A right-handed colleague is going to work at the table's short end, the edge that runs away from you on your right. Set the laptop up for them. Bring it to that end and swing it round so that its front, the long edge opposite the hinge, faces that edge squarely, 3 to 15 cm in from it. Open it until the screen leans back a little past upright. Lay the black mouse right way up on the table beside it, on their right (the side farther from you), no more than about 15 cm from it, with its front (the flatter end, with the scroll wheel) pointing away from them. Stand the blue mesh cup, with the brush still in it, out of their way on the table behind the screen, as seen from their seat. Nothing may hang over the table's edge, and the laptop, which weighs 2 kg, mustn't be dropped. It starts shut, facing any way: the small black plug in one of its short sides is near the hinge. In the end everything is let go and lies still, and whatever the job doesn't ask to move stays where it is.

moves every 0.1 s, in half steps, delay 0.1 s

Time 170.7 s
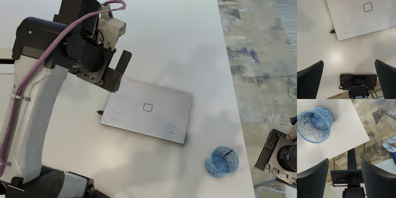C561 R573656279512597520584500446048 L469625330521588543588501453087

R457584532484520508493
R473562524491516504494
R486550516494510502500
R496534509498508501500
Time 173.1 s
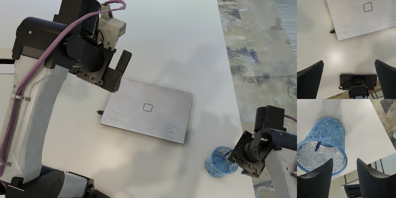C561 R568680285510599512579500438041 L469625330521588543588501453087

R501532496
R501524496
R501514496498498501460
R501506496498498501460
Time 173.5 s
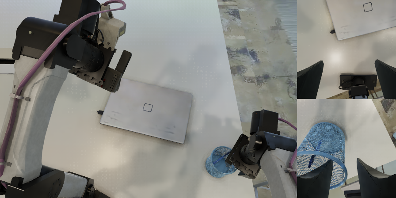C561 R568686285510599512579499438030 L469625330521588543588501453087

R501502498500500500482
R501502498500498500489
R501502496498498501489
R501502496498498501489
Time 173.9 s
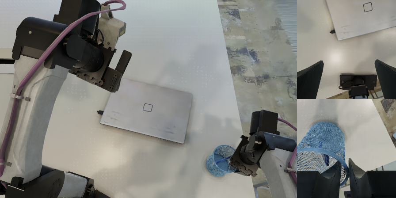C561 R568686285510599512579499438012 L469625330521588543588501453087

R501502496
hold
R501502496
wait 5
R499482498 L498518507495500497500
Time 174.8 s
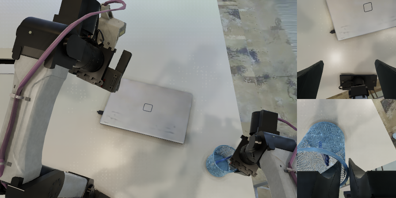C561 R568686285510599512579499439012 L469625330521588543588501453087

R499462498 L498536515492498494500
R477438508502494499490 L494574531482496486500
R458416530510490497490 L492600541476496479500
R412426552515478496490 L494624547467498476500
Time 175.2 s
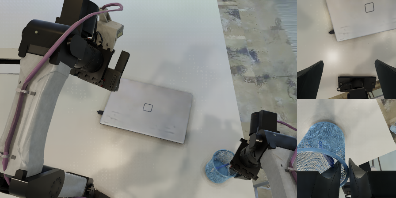C561 R565682282508600504582496442012 L467634335523590538591495458087

R376448557516472498490 L499636550463500470500
R353464553515468500490 L501638549463500468500
R348472552511470501490 L501636549465500468500
R348478552509472502490 L502630549465500468500
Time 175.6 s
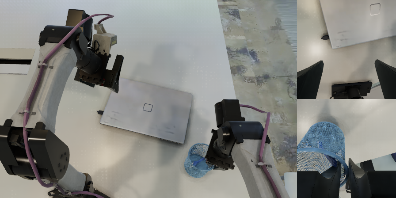C561 R545678287507599508592496461012 L465655343531592522591478465087

R348482550509474502490 L501628549467498467500
R348480550511474503490 L501612543472498470500
R346478551511472503490 L501594537476498473500
R343478549511472503490 L504562532484500479500
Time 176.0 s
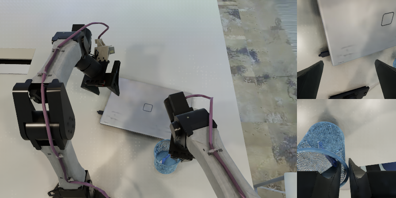C561 R519678293505599509598496482012 L463678351542591504588460475087

R341480548511470503490 L505540536494500483500
R353484545512472505490 L505518534500500485500
R365486544512474505490 L503508528503500487500
R409502532510486506490 L504502522506500490500
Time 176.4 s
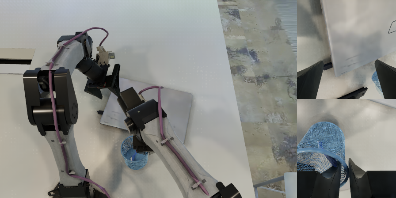C561 R494679298503599511600496503012 L463687353547588496586453480087

R444518525510492506490 L502498516506502492500
R475520517507498504490 L502494516506502492500
R487518514507500502490 L502496514504502493500
R495522505 L502496514505500495500
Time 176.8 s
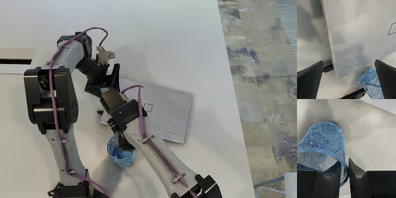C561 R485683301501599514600498509012 L463687354548588496586452480087

R497522505 L501496512505500495500
R497518503 L501496512505500495500
R495514505 L501496512505500495500
R497512503502502501529 L501496512505500495500
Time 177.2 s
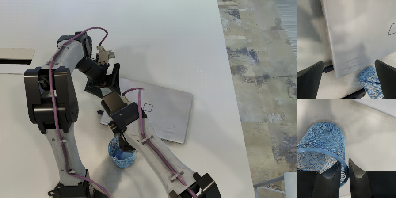C561 R485686301501599515600498509012 L463687354548588496585452480087

R498512501500502500529 L503496512505500495500
R500508500500502500522 L501496510505500495500
R495498505 L500496508
R495498505 L500498508
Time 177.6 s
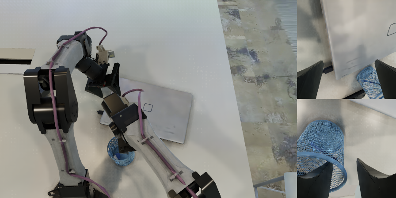C561 R485687301501599514600498509040 L463687355549587497585451480087

R495498505 L502498508
R495498505 L502498506
R495498505 L502498506
R495498505 L502498506
R495480503 L502498506
R496462501 L502498506
R504432507503504505500 L502498506
R506404521509506510500 L502498506
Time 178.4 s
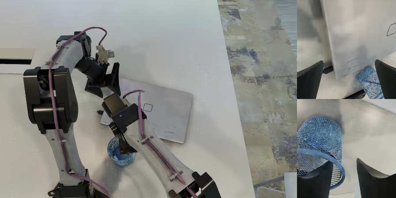C561 R486687299503599511600496509040 L463687355550587498585451480087

R535424553514512523511 L502498506
R568452577515520533511 L499498504
R599476588513524540516
R610484581509522541510
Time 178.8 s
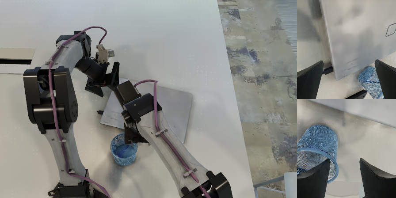C561 R497682310495599516600506498054 L463687355550586498584450479087

R601488577509518543515
R592488575508514546510
R586490575508514547514
R582502578506512546509
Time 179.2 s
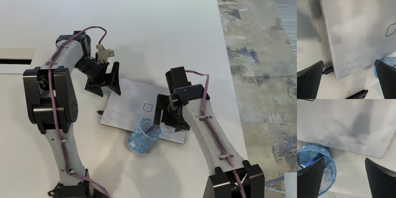C561 R516684322481596521596522485071 L463686356551586498584450479087

R565508574505510542511
R549502570506506540506
R529488556509502533506
R517478547510500529500
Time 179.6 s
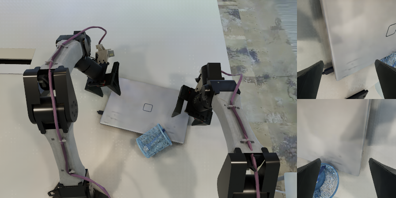C561 R531690332468592522589537474083 L463687356551586498584450479087

R505474534508500521500
R501476529508500516500
R497476521507498513500
R496478518507498511500
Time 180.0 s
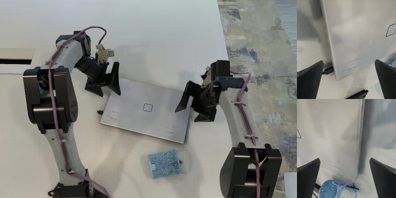C561 R534690336461589523586544473085 L463687356551586498584450479087

R496478516506498509500
R495478514506500509500
R495478514508500508500
R495478514508500508500
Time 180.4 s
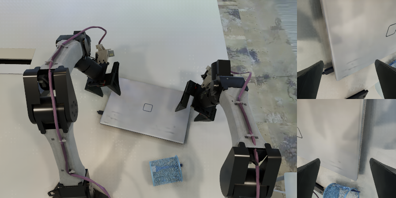C561 R534689336460589523585545474085 L463687356551586498584450479087

R497480513506500507500
R496480509506500507500
R497480511506500507500
R496480509506500507500
R496480509506500507500
R496480509506500507500
R496480509506500507500
R496480509506500507500
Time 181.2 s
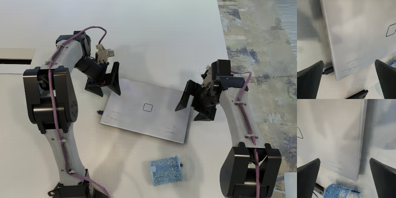C561 R534689336460589524585545474085 L463687356551586498584450479087

R498480509506500507500
R498482509505500505500
R500484508
R498486509
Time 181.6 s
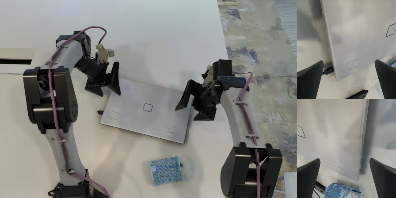C561 R533689337458587524584548474085 L463687356551586498584450479087

R498486509
R500486508
R500486508
R500486508
R500486508
R500486508
R500486508
R500488506
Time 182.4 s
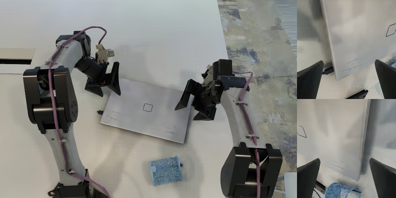C561 R533688337457587525584548475085 L463687356551586498584450479087

R501492504
R501494502
R501494502
R500492484500506506500
R501490465498512515500
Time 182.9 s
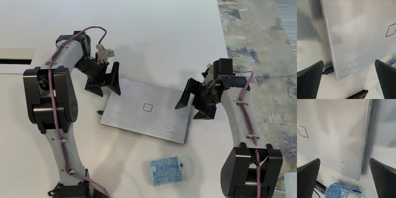C561 R533688338457586526584549476085 L463687356551586498584450479087

R502484415488524532486
R503466384484534548486
R498452360481540561480
R493448353477542570487
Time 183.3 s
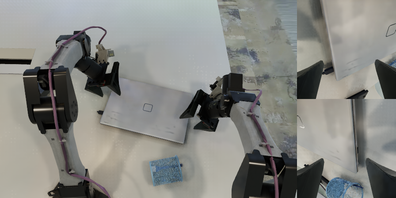C561 R536688326448580529572559464070 L463687356551586498584450479087

R487452348472538574481
R483456349468536577488
R479462373472528567486
R475464395478522557492
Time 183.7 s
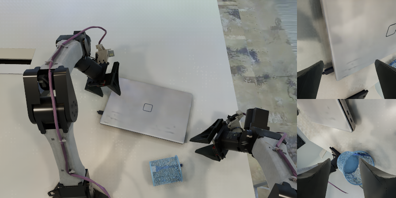C561 R538684302431564534539572443047 L463687356551586498584450479087

R466472434486512541495
R463482460493508527500
R463488479494504518500
R466494480493502512500
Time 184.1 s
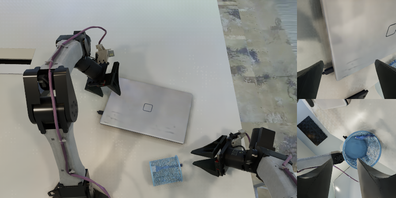C561 R536681294423551537519575437041 L463687356551586498584450479087

R471496483492500510500
R477496481491500506500
R483496482493500506500
R483498482495498503500
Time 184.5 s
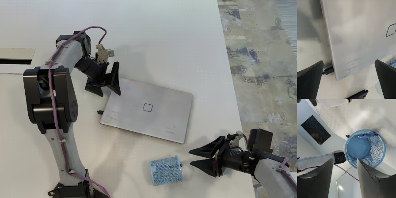C561 R534681294422550537517575436041 L463687356551586498584450479087

R483498482495498503500
R483498482495498503500
R483498482495498503500
R483498482495498503500
R483498482495498503500
R488498485
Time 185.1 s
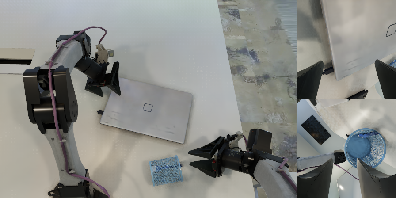C561 R533681293422550537517574435041 L463687356551586498584450479087

R494500491
R497500495
R497500495
R497500495
R497500495
R497500497
R497500497
R497500497
R499502496
R499502496
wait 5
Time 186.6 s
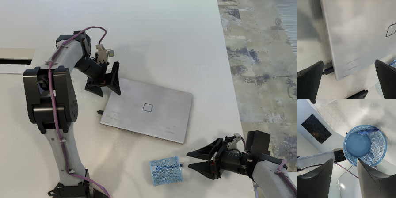C561 R532681291421550536517573434041 L463687356551586498584450479087

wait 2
R482506503
R467512507502502499500
R449516509
R442518509494506500500
R447520510489508499500
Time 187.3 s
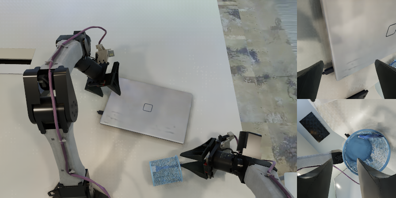C561 R524683292420548537519578440041 L463687356551586498584450479087

R456522512487510497500
R472520511487512497500
R482516511489512497500
R494514510491510496460
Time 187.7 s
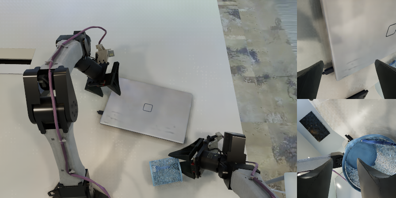C561 R518685293420548536518576438041 L463687356551586498584450479087

R501510510495508495460
R503508512497506495481
R504508509498506494489
R504508509498506494489
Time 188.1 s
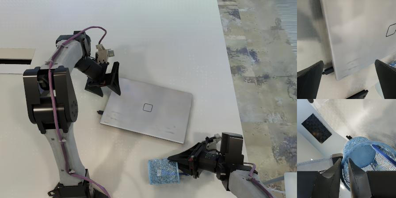C561 R517685293421549536516574435012 L463687356551586498584450479087

R504508509500504494489
R504508509500504494490
R504508509500504494490
R504508509500504494490
R504508509500504494490
R504508509500504494490
R504506509500504494490
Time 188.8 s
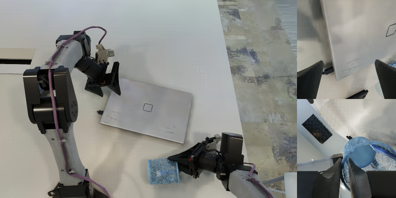C561 R517685293421549536516574434012 L463687356551586498584450479087

R504506509500504494490
R504506507502502493490
R504506507502502493490
R504506507503502495490
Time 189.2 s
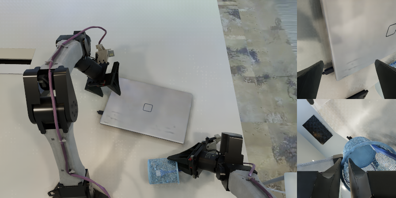C561 R517686293421549537515573434012 L463687356551586498584450479087

R504506507503502495490
R506506507503502495490
R505506505
R505508505
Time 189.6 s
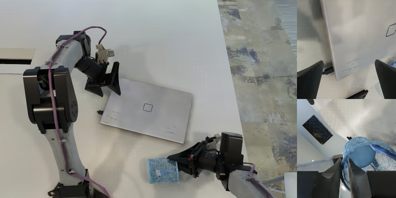C561 R517685294421549537515574434012 L463687356551586498584450479087

R505506505
R505506505
R505508505
R505508503
R505506503
R505508503
R505508503
R505508503
R505508503
R505508503
R505508503
R503506503
R502506501
R502488499507492496490
R499470496515484494490
R497446495539460492490
R494422502564438492490
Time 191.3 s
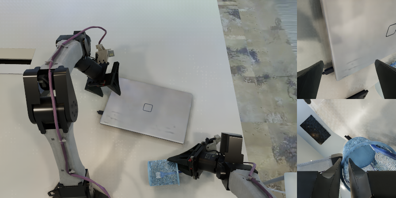C561 R517685291421552533519572433012 L463687356551586498584450479087

R487414507584422497490
R479420508594412502490
R468444504594408504490
R462456506595408508490
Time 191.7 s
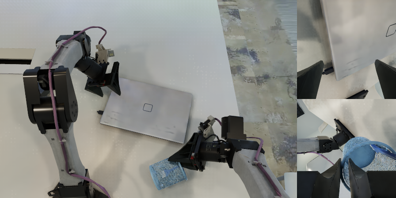C561 R514674290415551513545584470012 L463687356551586498584450479087

R457466511598408510490
R455472516598410511490
R451482519596410512490
R449490519592412511490
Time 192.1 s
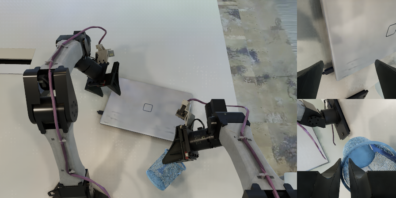C561 R507669288414550490546585527012 L463687356551586498584450479087

R448500522589412510490
R447504520587414508490
R447506520583414507490
R449504518578416504490
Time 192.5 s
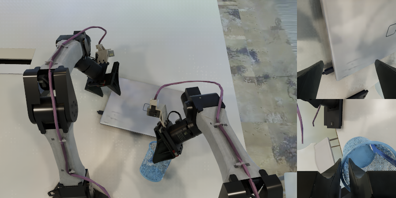C561 R500668288422556474525567570012 L463687356551586498584450479087

R447506518575416503490
R444506517573416502490
R444510515570416500490
R441514513568416499490
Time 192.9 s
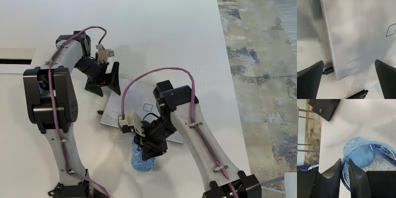C561 R491668288437570467487533594012 L463687356551586498584450479087

R445532512562424498490
R450550513555430498490
R465558509533454500490
R479562497512474497490
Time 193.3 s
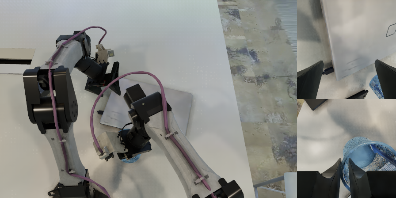C561 R481674289453583471448500585012 L463687356551586498584450479087

R487550497500490500490
R490544492494496502490
R493540489490498503490
R493538487490498503490
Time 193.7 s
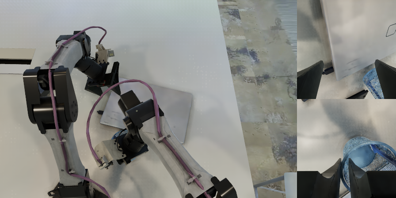C561 R481679290455585473444497583012 L463687356551586498584450479087

R491536488490498503490
R491536488490500503490
R491528488490500503490
R490522486488500503490
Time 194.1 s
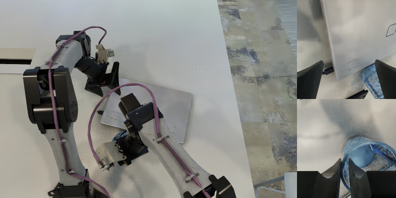C561 R481682290455585474444496583012 L463687356551586498584450479087

R491516488488500503490
R491516488488500503490
R491516488488500503490
R491516488488500503490
R491516488488500503490
R489516490491500504490
R490514492492500502490
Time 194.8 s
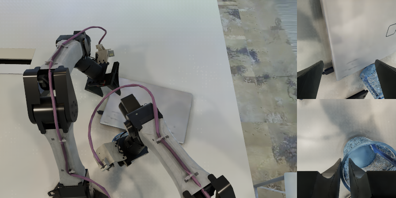C561 R481683290454585472444497583012 L463687356551586498584450479087

R496512493494500500490
R497512495
R497512497
R497512497
R497508497496500499529
R497504497496500499529
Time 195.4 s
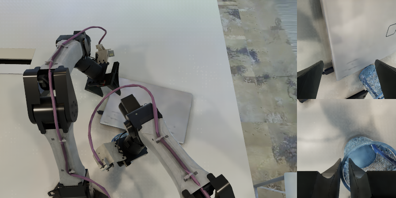C561 R480684290454584471444497583017 L463687356551586498584450479087

R497502497496500501522
R496490501
R499468504
R506448509
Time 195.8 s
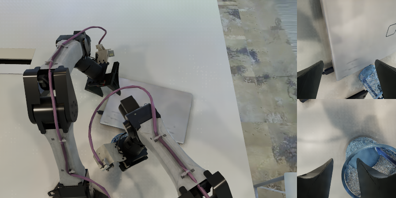C561 R481685289455584469444501583040 L463687356551586498584450479087

R511416520505500505500
R516394529508500508500
R525386539515510510500
R531390546520518513500
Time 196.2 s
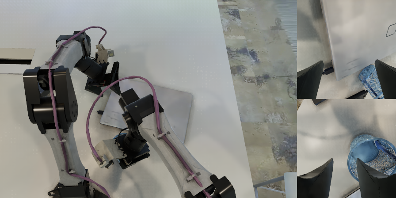C561 R483674289456584467444502583040 L463687356551586498584450479087

R549418551506548500506
R560430557496574491506
R573448564481600482509
R581468564471614477506
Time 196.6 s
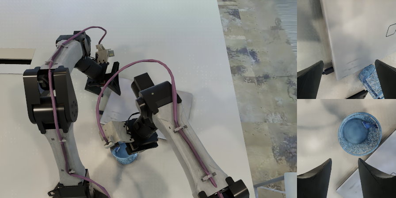C561 R489665297451584479463501593046 L463687356551586498584450479087

R583490565461622477510
R585510563455626477507
R587522564452630482510
R590524565455632485507
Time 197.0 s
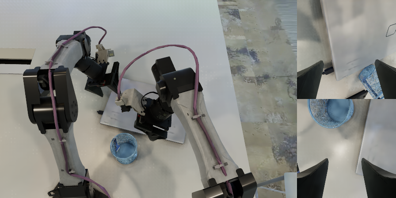C561 R502666310453588493528522593059 L463687356551586498584450479087

R590532567459632494511
R590540576467632498508
R591550569465630507512
R592564561460630513508
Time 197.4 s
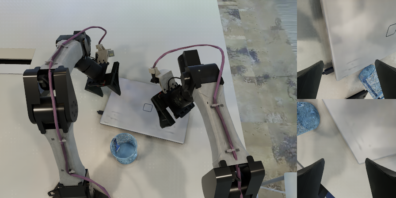C561 R515672323454588508573532560072 L463687356551586498584450479087

R584566552459620517510
R574560547462610520506
R555544537470588518506
R542530526475570517500
